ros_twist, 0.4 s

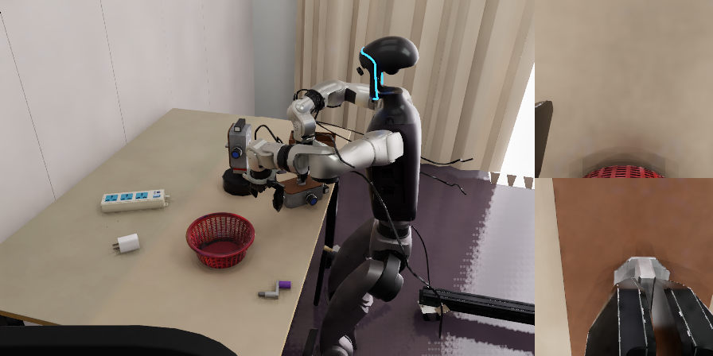R 237 15 71, 2 1 -100, -76 65 0, 7. L 275 205 97, -2 -22 -98, -91 40 -7, 81. Camera -97 1120 756, 32 -80 -51, -93 -37 0

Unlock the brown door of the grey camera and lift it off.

right_twist: {linear: {x: 0.003, y: 0.003, z: 0.024}, angular: {x: 0.00, y: 0.00, z: -0.01}}
right_gripper: {position: 0.000}
left_twist: {linear: {x: 0.000, y: 0.000, z: 0.000}, angular: {x: 0.00, y: 0.00, z: 0.00}}
left_gripper: {position: 0.082}
